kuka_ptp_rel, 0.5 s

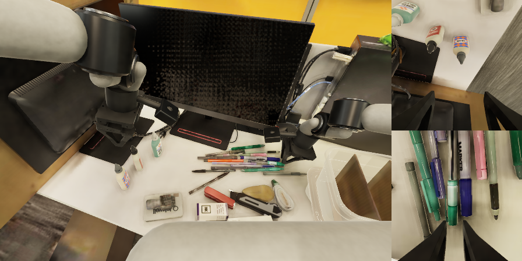R joints -53 67 -72 -113 10 35 -47, 425 -227 31, 4 17 -98, 99 -14 1, 17. L joints -116 58 -108 -123 18 47 -64, 361 224 219, 1 26 -97, -100 3 -1, 55. Torso joints 560. Base. Camera 61 60 538, 69 0 -72, 0 -100 0

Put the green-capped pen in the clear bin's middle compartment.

R: PTP_REL {A1 1.67, A2 -1.04, A3 0.21, A4 1.78, A5 0.00, A6 -1.41, A7 0.56}
R: GRIP(16.5)
L: GRIP(55.6)
